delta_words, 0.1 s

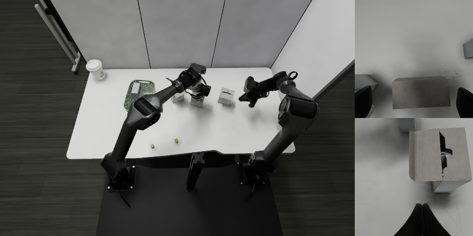R 330 807 557, -55 81 19, 33 0 94, 0. L 102 793 609, 20 89 40, 91 -2 -42, 88. Camera 934, -1 88 48, 100 1 0

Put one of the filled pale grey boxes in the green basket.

R right 0 L right 7 down 2 near 2 tipaway 1 ccw 3 tipleft 1 open 2
